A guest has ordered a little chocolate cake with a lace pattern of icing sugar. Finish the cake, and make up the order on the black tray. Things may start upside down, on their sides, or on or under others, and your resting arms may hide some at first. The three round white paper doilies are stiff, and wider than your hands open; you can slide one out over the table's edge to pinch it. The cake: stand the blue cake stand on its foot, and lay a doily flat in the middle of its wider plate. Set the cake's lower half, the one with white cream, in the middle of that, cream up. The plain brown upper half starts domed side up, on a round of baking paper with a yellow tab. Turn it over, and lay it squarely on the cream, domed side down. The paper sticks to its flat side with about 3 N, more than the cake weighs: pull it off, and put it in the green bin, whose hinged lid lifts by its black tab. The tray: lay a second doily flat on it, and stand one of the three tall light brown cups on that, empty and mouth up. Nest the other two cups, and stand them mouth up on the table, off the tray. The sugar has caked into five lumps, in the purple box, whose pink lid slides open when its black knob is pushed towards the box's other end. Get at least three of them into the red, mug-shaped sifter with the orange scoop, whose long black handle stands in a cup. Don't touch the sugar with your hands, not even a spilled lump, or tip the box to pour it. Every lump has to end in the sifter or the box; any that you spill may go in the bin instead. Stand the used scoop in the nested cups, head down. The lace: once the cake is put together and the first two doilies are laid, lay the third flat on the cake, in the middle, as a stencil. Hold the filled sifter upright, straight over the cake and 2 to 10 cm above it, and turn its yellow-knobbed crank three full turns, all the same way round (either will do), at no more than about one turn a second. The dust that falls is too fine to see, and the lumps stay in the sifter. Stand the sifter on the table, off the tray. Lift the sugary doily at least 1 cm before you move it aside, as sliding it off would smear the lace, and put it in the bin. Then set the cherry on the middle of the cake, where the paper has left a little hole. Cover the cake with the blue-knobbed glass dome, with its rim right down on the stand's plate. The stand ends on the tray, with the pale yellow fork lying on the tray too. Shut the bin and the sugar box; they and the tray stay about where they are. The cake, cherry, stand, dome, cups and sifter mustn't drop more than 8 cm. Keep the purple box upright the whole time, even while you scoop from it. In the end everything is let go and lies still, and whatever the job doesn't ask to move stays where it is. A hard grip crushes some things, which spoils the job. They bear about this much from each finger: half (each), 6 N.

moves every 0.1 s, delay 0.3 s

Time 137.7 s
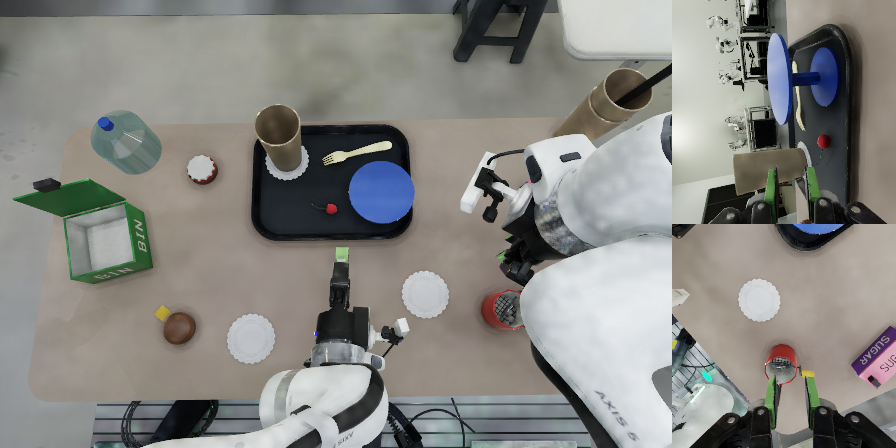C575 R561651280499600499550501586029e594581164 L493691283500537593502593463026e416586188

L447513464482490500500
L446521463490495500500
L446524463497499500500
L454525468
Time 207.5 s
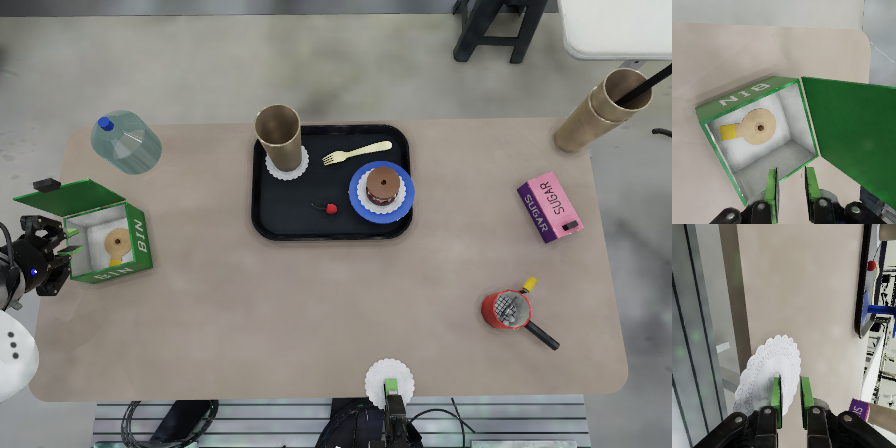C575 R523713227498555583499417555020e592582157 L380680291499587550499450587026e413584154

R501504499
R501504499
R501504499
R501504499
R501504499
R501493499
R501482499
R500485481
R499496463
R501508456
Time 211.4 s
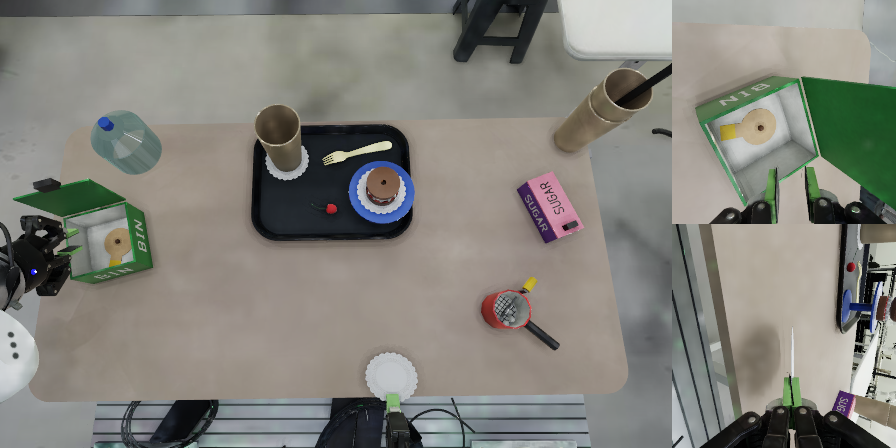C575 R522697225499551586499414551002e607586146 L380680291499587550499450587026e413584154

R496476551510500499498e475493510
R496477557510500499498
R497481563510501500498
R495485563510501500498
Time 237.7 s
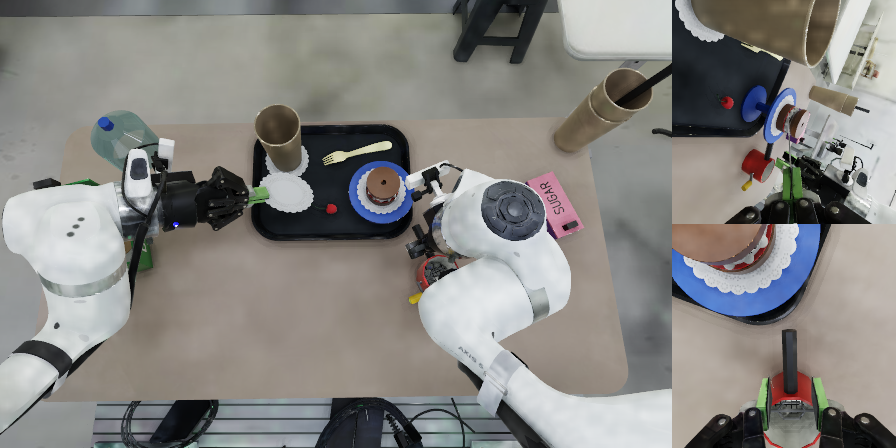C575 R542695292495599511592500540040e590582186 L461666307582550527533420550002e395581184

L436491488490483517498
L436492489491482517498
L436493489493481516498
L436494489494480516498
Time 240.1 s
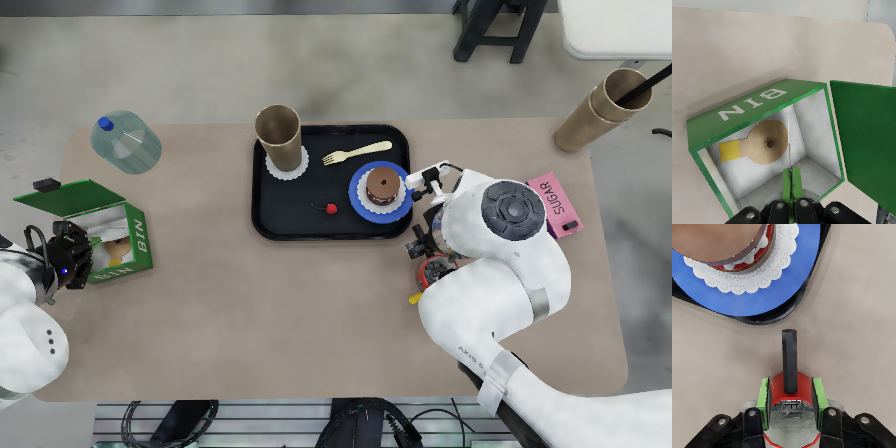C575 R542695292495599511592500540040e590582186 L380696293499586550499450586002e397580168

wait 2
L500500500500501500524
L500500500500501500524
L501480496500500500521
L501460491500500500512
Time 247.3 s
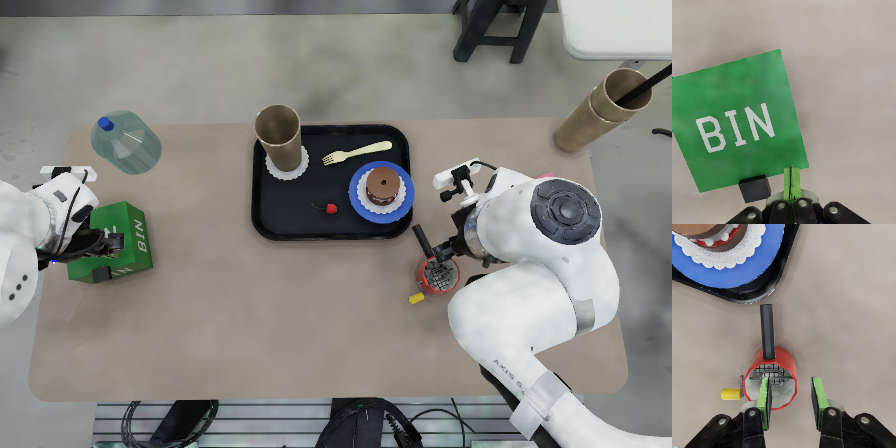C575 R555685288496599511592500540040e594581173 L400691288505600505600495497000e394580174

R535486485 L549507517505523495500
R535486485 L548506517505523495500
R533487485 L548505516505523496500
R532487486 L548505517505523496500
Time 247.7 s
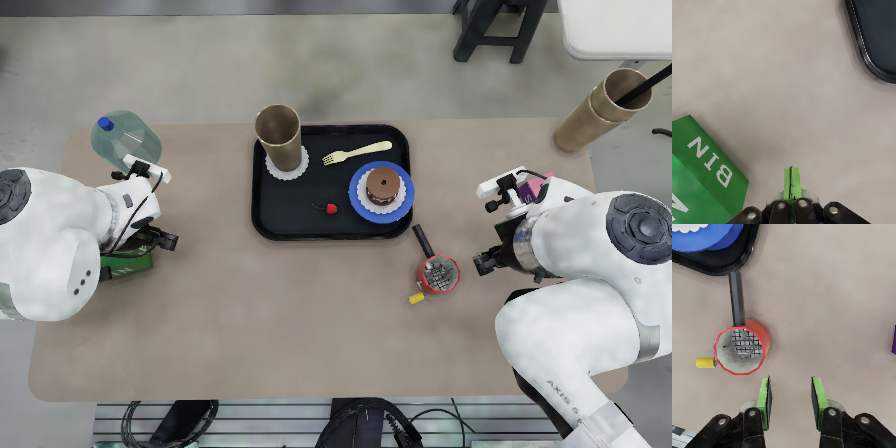C575 R569678282495599511592500540040e597582162 L422694295514599509591490461000e395581181

R518493492 L547505517505523496500
R506498497 L548506517505523495500
R498503500 L547505516505523495500
L547505516505523496500
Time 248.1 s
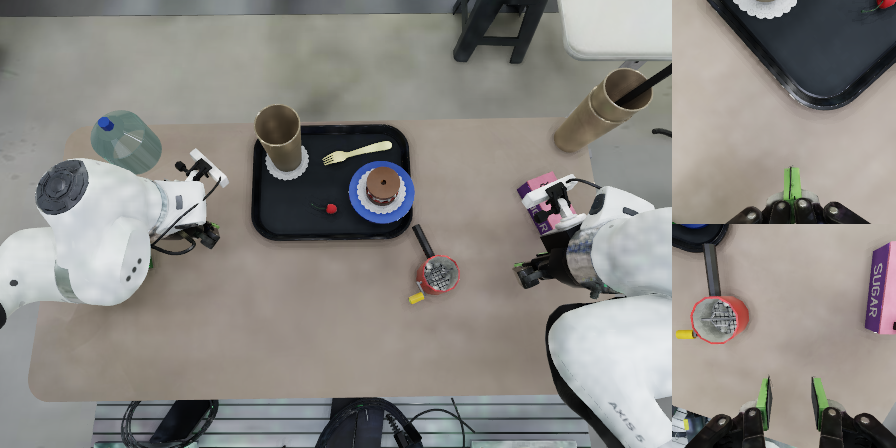C575 R581673277495599511592500540040e599583154 L442697300523597510572490431000e398583191

L552505518505525496500
L557506520505527495500
L556507519505526494500
L551506518505524495500
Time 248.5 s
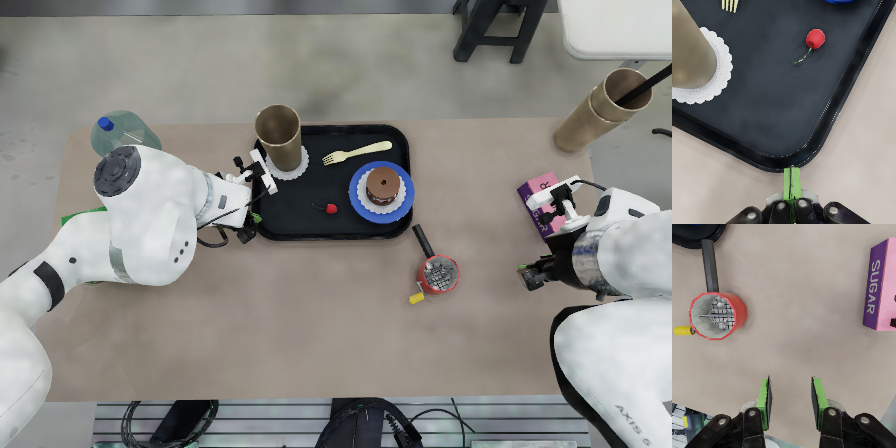C575 R580673277495599511592500540040e599583154 L462700306531595507543493410000e403587203

L545503515504522496500
L542502515503520497500
L521500511502511498500
L505498505
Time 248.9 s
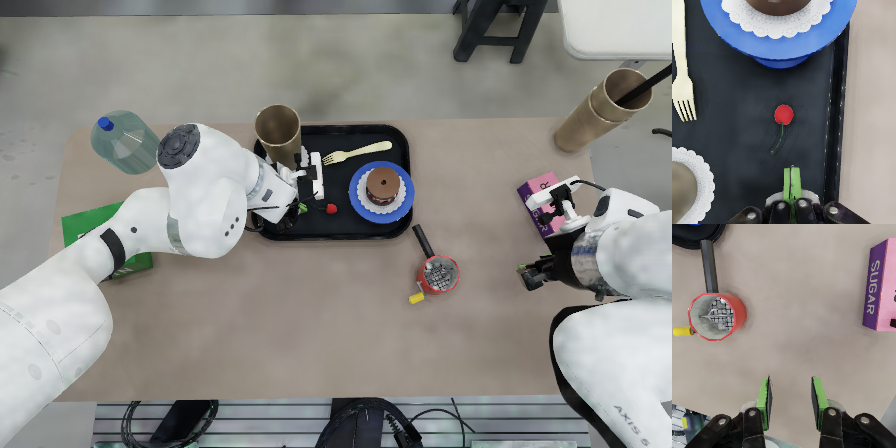C575 R580674277495599511592500540040e599583153 L486704313540592500504498400000e408595216

L496496500
L499496500
L500498502
L500498502
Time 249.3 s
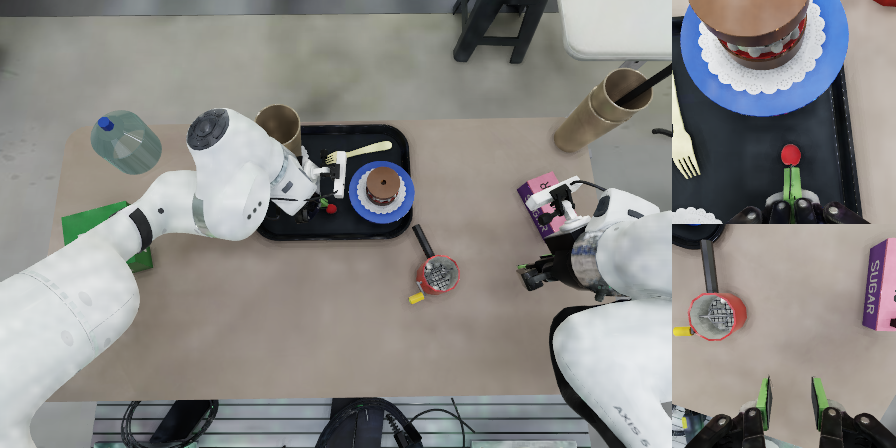C575 R580674277495599511592500540040e599583153 L490705314541591499498499400000e409599220

L500498501
hold
hold
hold
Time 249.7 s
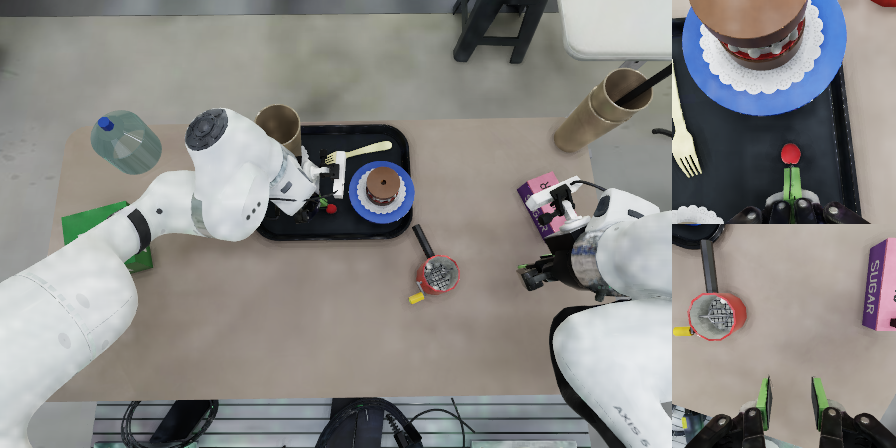C575 R580674277495599511592500540040e599583153 L490704315541591499498500400000e409598220

L501501500500500500540
L502504500500500500540
L503506500500500500540
L504507500500500500531
L504505500501500500523
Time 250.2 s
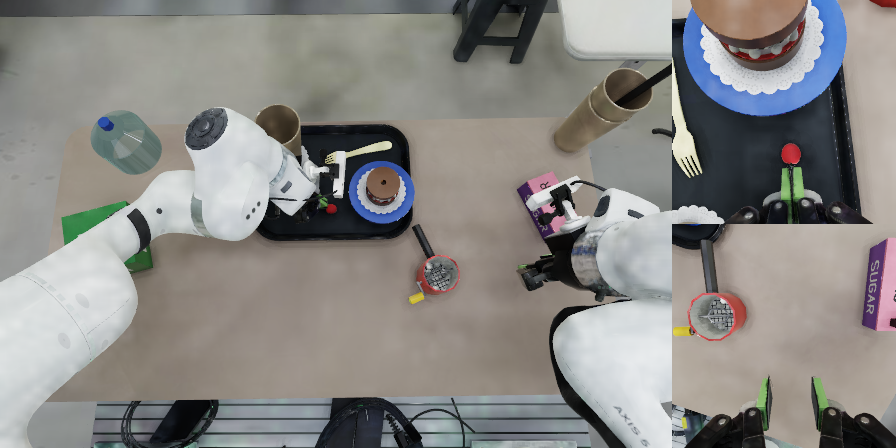C575 R580674277495599511592500540040e599583153 L490705315541591499498499400013e409598220

L504505500501500500514
L506512500500499500505
L509520499
L510521500
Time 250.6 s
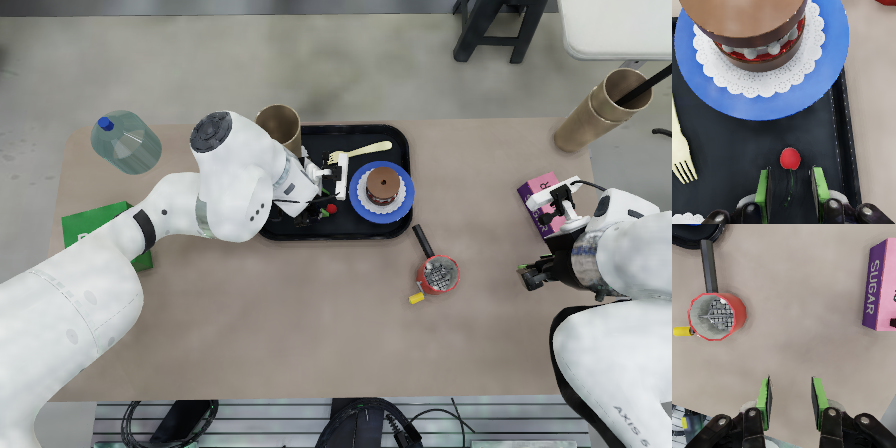C575 R580674277495599511592500540040e599583153 L492707314541591499498500400045e411600222

L509516501
L504506502
L501502501
hold
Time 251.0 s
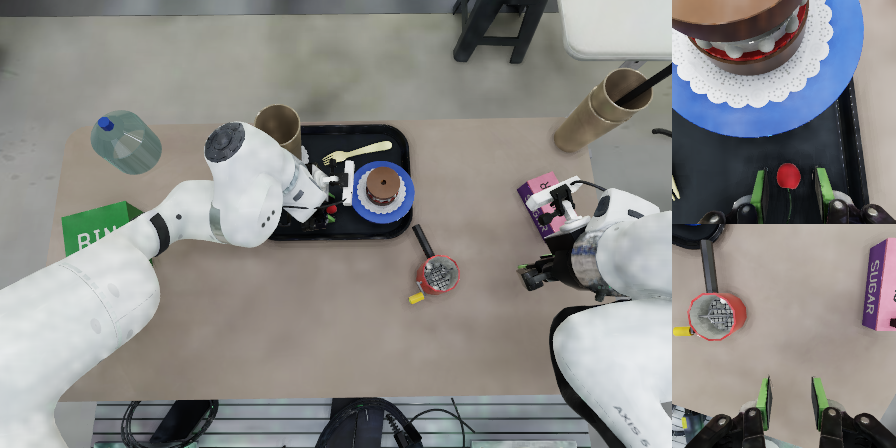C575 R580674277495599511592500540040e599583153 L495714314541591499498499400045e412602224

hold
hold
L500500500501500501460
L500500500501500501460
L500500500500500500460
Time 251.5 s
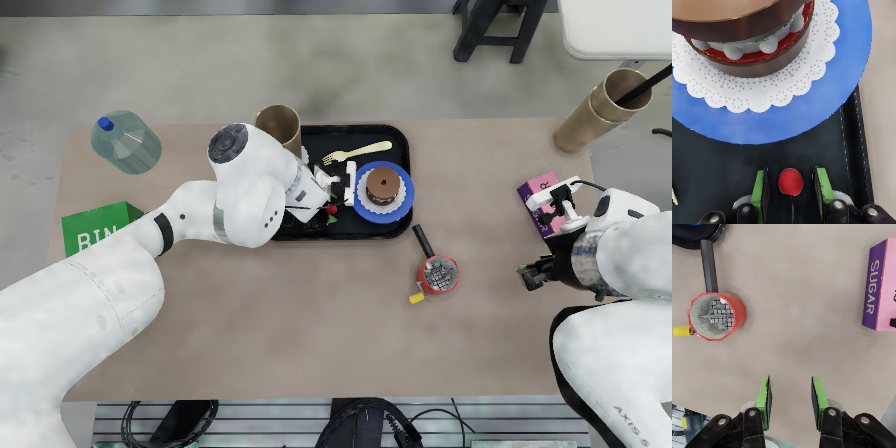C575 R580674277495599511592500540040e599583153 L495715314541591499499499400045e412603225

L499500500500500500469
L500484501500500500478
L501467500500500500480
L505452500500500500480
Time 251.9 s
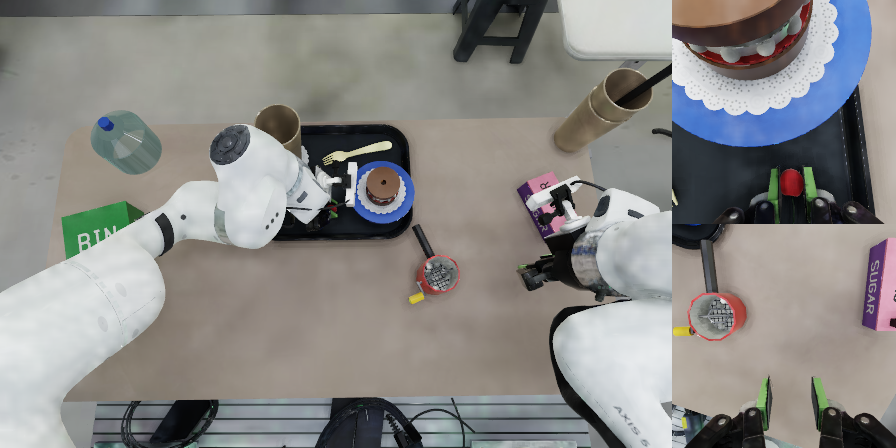C575 R580674277495599511592500540040e599583153 L495714314541591499499500400020e412601223

L507450500499501500480
L513455502
L517456503
L524454504
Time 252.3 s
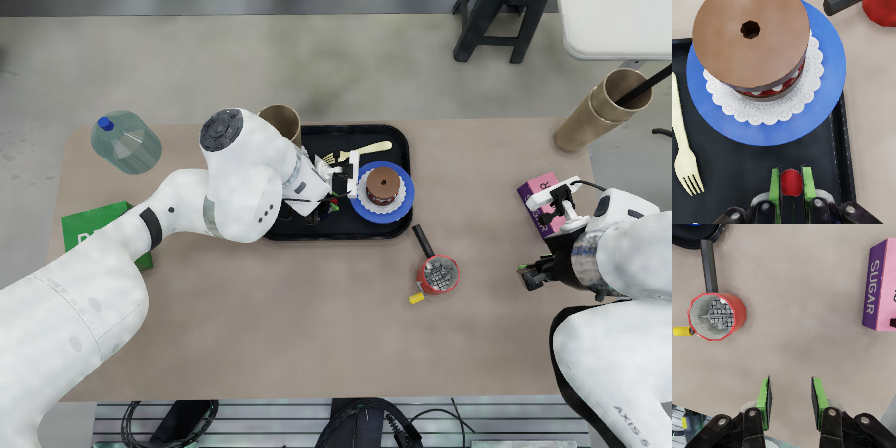C575 R580674277495599511592500540040e599583153 L497695315542591499498500400020e412598219

L529451504
L535460506
L538474508
L534500508
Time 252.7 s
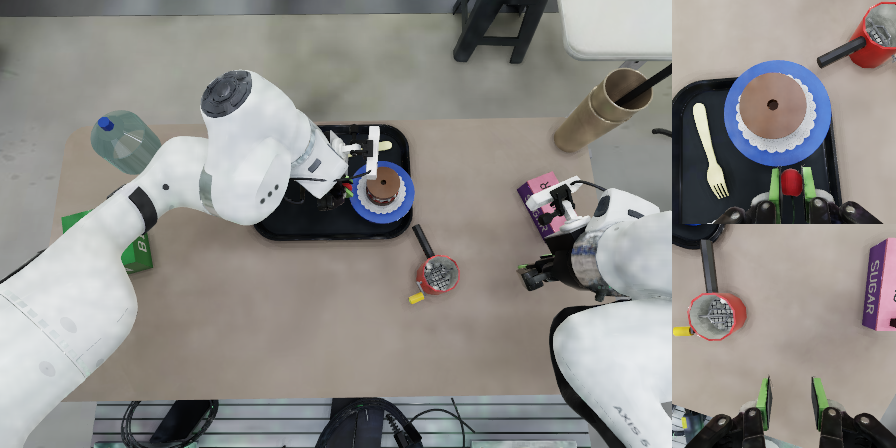C575 R580674277495599511592500540040e599583153 L506678316542591499498500400020e414599219

L527513507
L512512504
L503502503
L498496501
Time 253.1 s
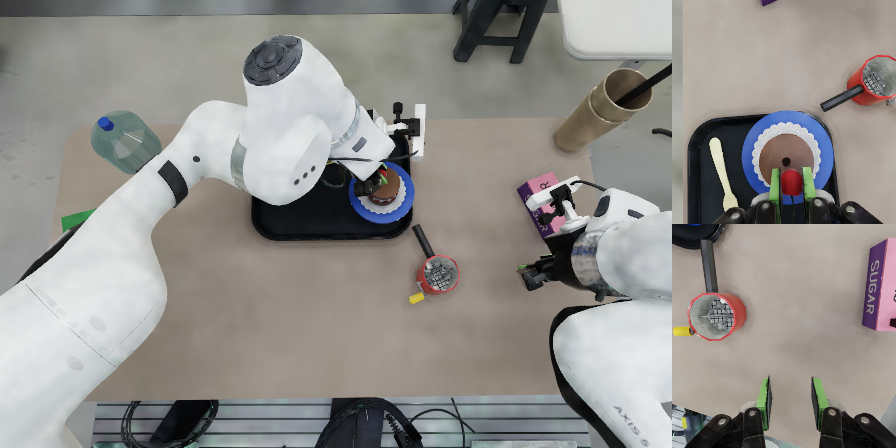C575 R580674277495599511592500540040e599583153 L520675318541591498498499400020e419604223

L498499500
hold
hold
hold
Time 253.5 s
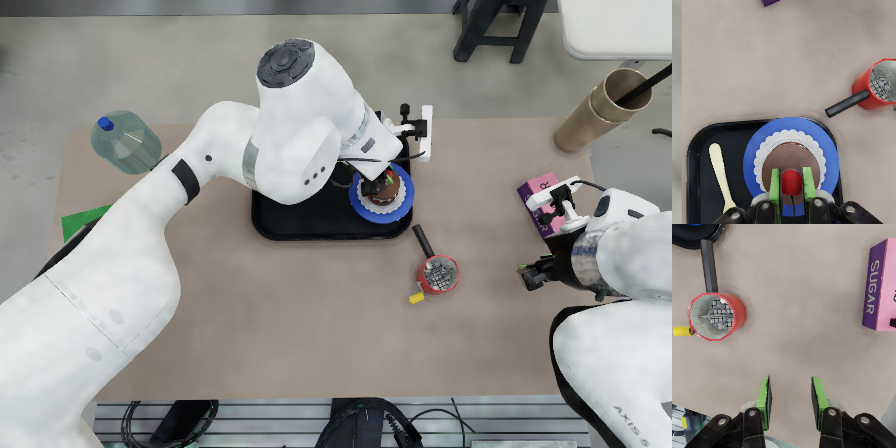C575 R580674277495599511592500540040e599583153 L520675318541591499498499400020e420606224

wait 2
L500509500
L500519500
L500519500
L500512500
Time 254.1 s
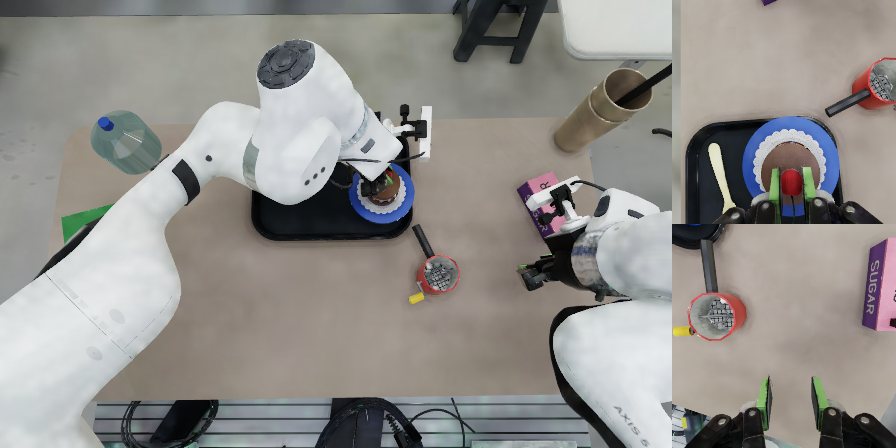C575 R580674277495599511592500540040e599583153 L520676318541591499498499400020e420606224

hold
hold
hold
hold
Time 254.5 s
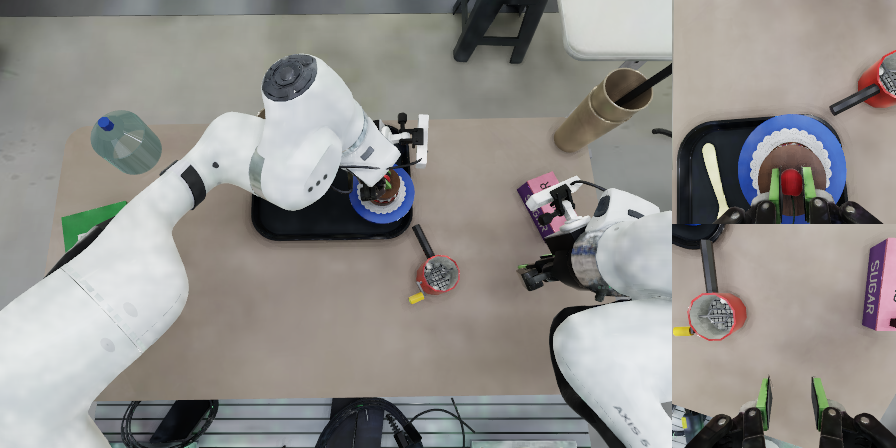C575 R580674277495599511592500540040e599583153 L520682319541591499498499400020e421607225

L500499499500500500520
L500499499500500500520
L500500500500500500520
L500500500500500500512
L495481501500499500500
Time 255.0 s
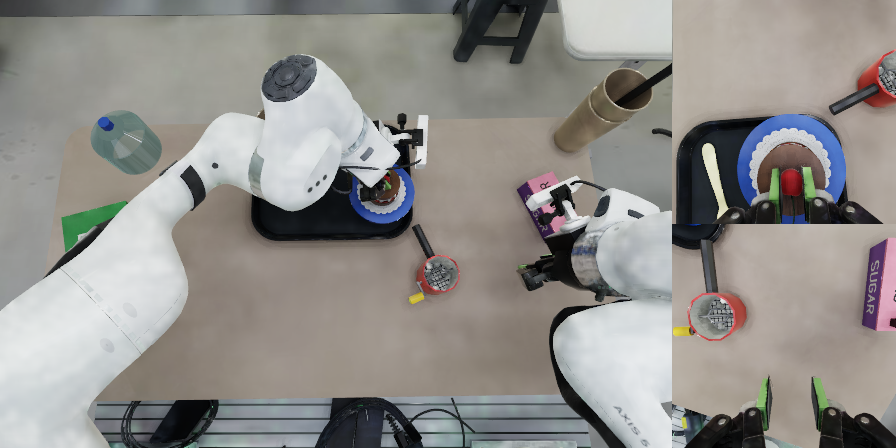C575 R580674277495599511592500540040e599583153 L520682318541591499498500400028e420606225

L490461503500498500500
L467464506500494501500
L450483510499491502500
L437501513499489501500
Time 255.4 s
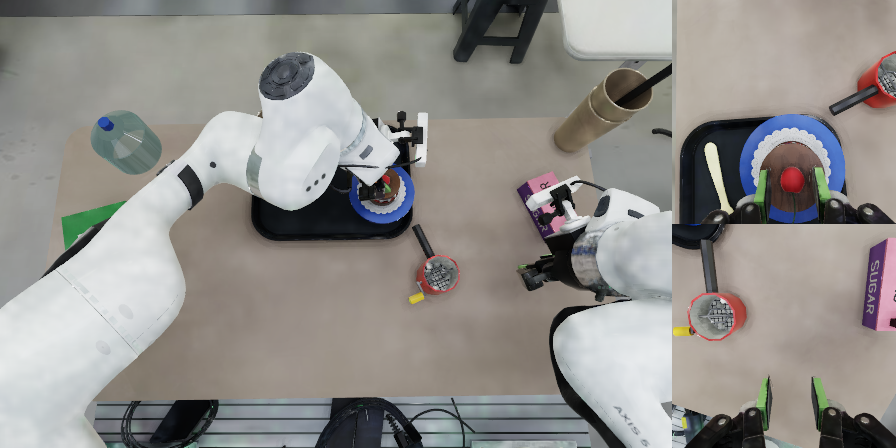C575 R580674277495599511592500540040e599583153 L518674319542591500500500400040e418604223

L437497513500489500500
L439494511500490501500
L442497510500490501500
L443499512500490501500
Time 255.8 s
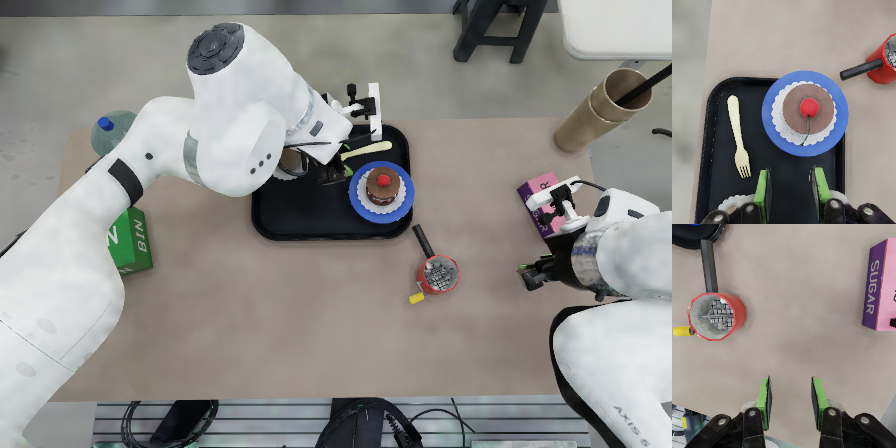C575 R580674277495599511592500540040e599583153 L495669324540592505515499401040e411597217

L439499513500489501500
L440497511500490501500
L445498511500491500500
L444500511500490501500
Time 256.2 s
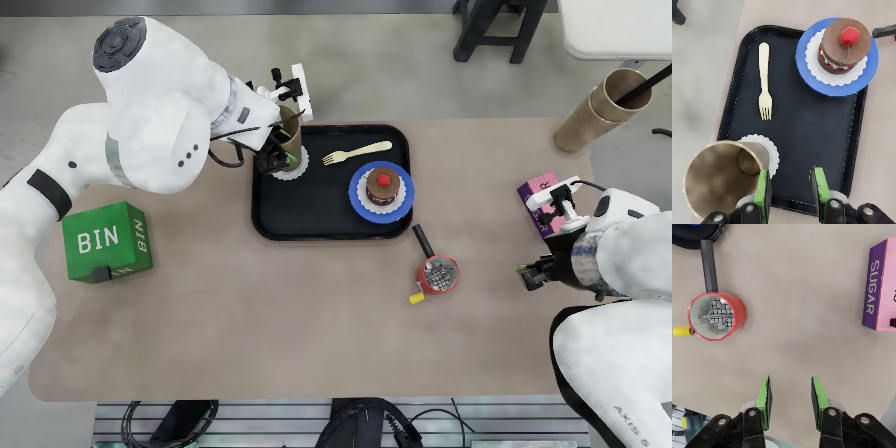C575 R580674277495599511592500540040e599583153 L466668330536592511532499405040e403591211

L438500513500489501500
L435500514500488501500
L436501514499489501500
L437503514499489501500
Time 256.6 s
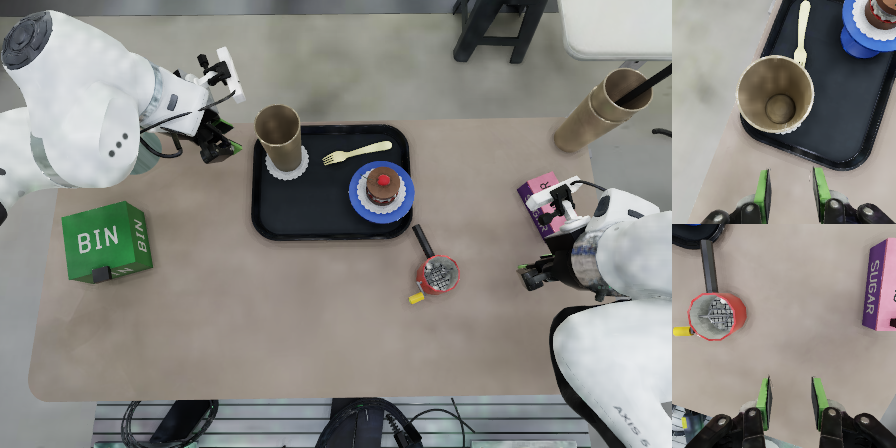C575 R580674277495599511592500540040e599583153 L440668335533593517547499412040e398589208

L437503514499489501500
L437504514500489501500
L440506514500489501500
L443509514500489501500
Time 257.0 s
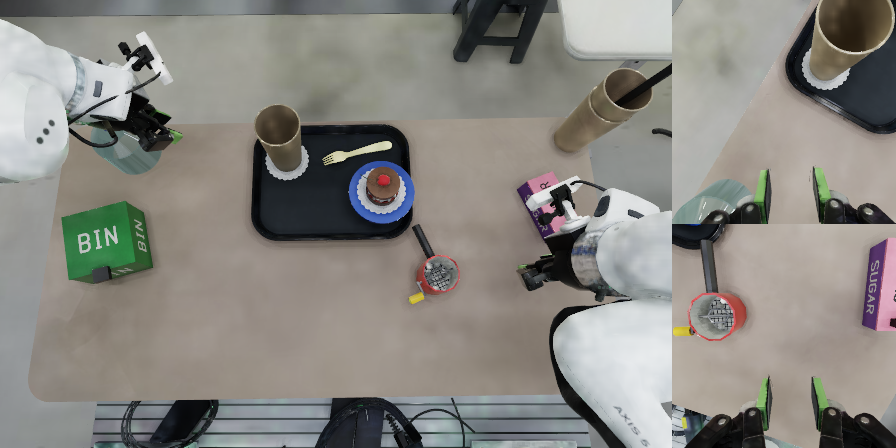C575 R580674277495599511592500540040e599583153 L416669340529593521559499419040e393589208

L445509515499490500500
L452509513499492500500
L458508511500493501500
L479504506500496501500
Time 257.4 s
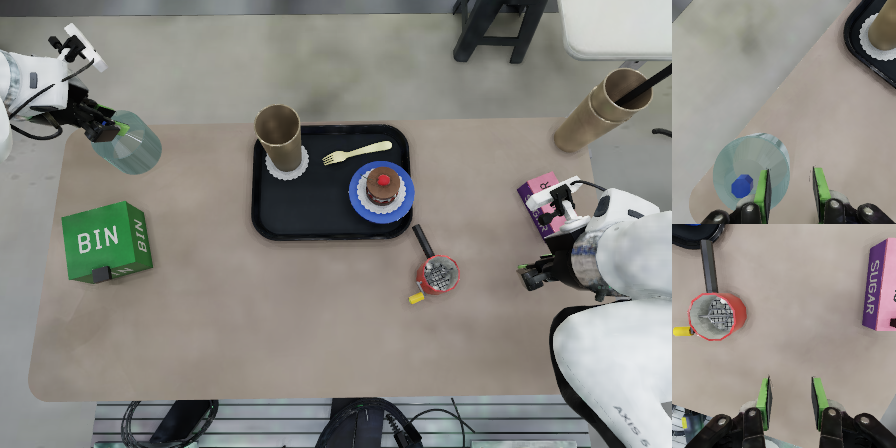C575 R580674277495599511592500540040e599583153 L389673345524594525572500431040e389590211

L495501503
L504499501
hold
hold
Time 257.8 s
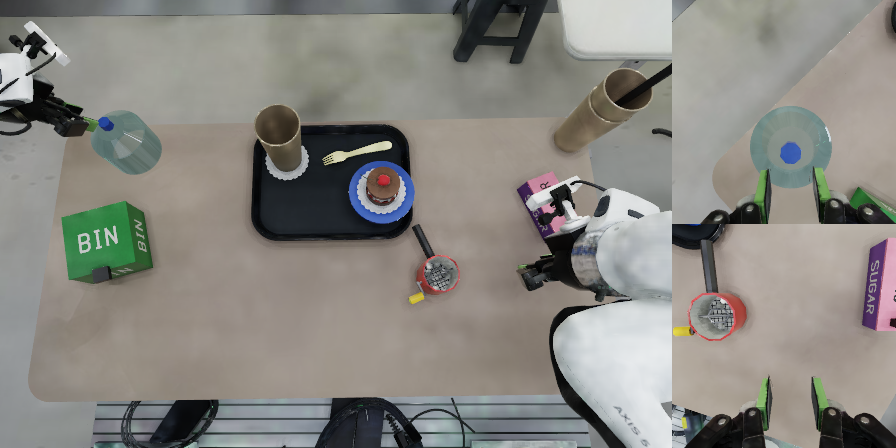C575 R580674277495599511592500540040e599583153 L381674347522594526576500435040e387592214

hold
L503513505
L506527510
L507531511
L507523509
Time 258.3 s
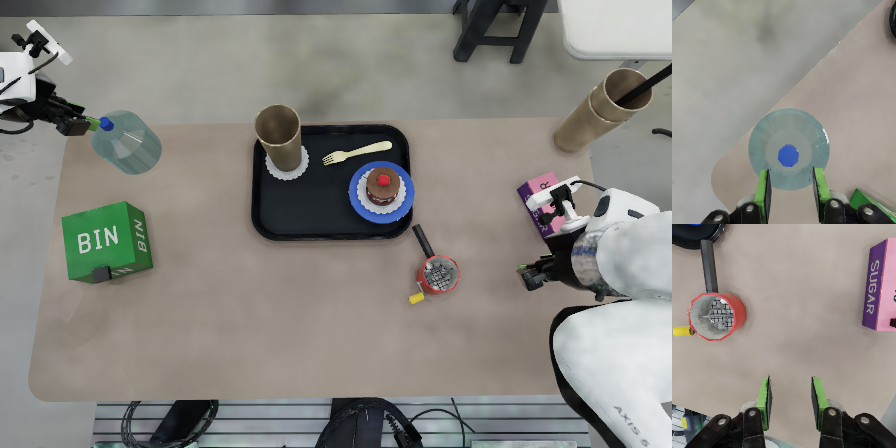C575 R580674277495599511592500540040e599583153 L381677348522594525576500435040e387593216

L503506503
hold
hold
hold
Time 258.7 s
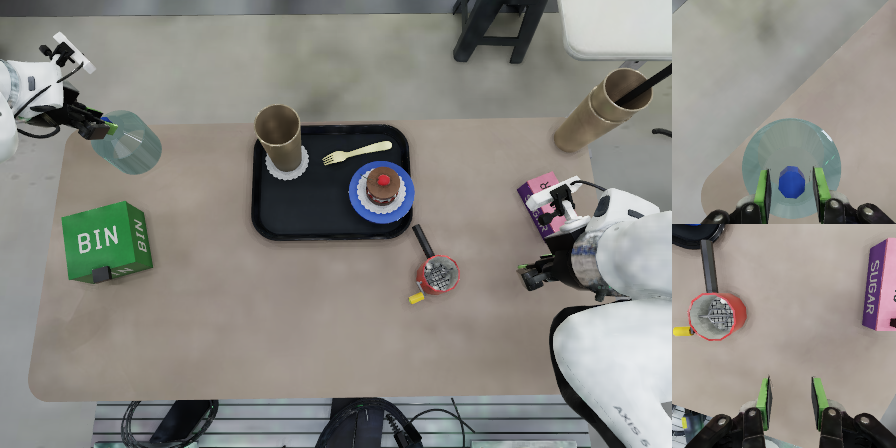C575 R580674277495599511592500540040e599583153 L383685351522594525576500435040e387595219

hold
L501500500500500500460
L500500500500500500460
L500500499500500500464
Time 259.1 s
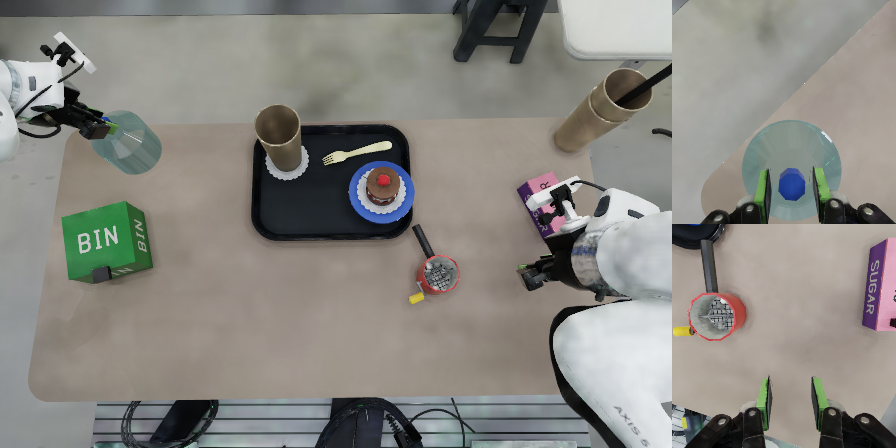C575 R580674277495599511592500540040e599583153 L383685351522594526576500435038e387596219

L500500499500500500473
L502481499500500500477
L504463499500500500477
L520451495500500500477
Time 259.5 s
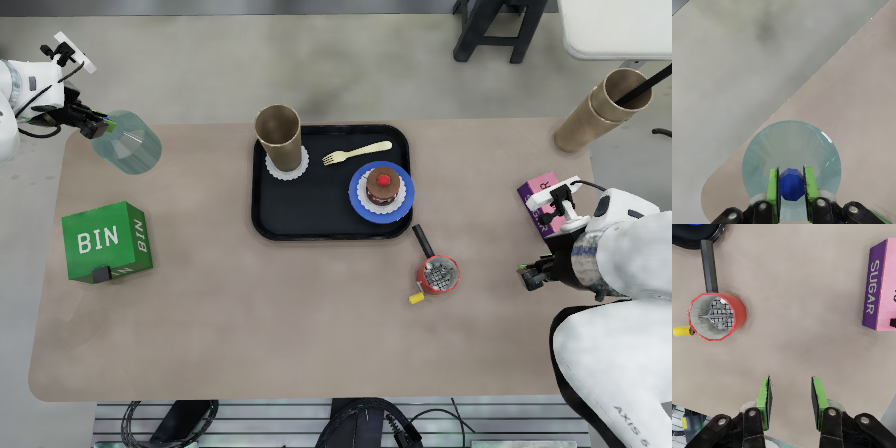C575 R580674277495599511592500540040e599583153 L383685351522594526576500435024e387595218

L534456491
L545466490
L544466490
L543466488
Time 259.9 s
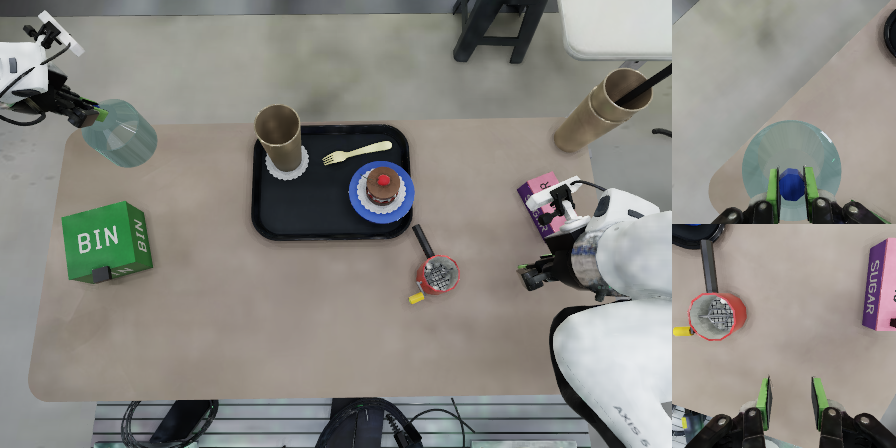C575 R580674277495599511592500540040e599583153 L394668349523594526575500434024e389591213

L545467488
L548470489
L547471490
L548473489
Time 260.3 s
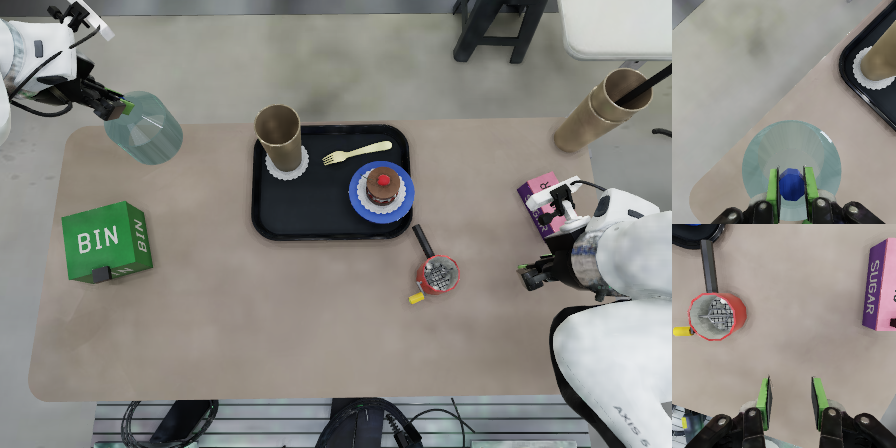C575 R580674277495599511592500540040e599583153 L413654344523594526575500434024e394588207

L549474489
L550477488
L550478489
L551481488
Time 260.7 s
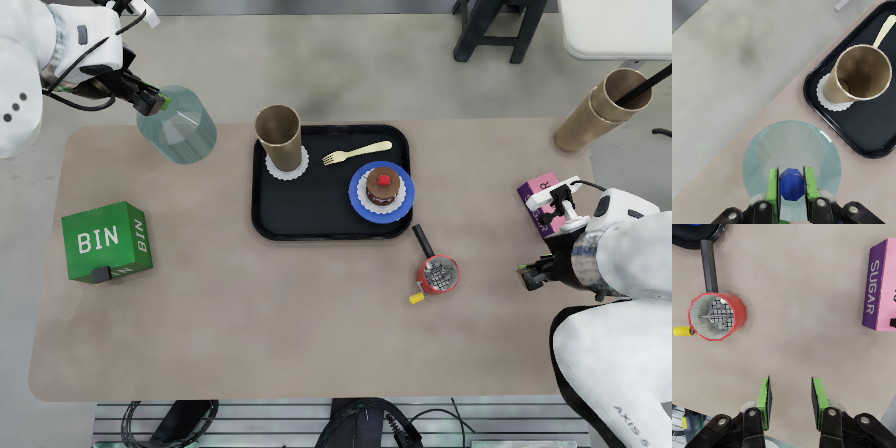C575 R580674277495599511592500540040e599583153 L434644339523594526575500434024e398587204

L552483488
L553487489
L553488490
L551491490
